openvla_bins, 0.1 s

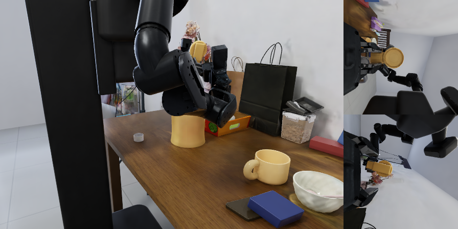R 137 -226 925, -16 -70 70, 98 -17 6, 93. L 102 -226 1015, 25 13 -96, -97 -2 -25, 33. Camera 429, 0 -96 -29

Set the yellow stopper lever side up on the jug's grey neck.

127 127 128 129 127 127 220 129 127 125 127 128 128 0
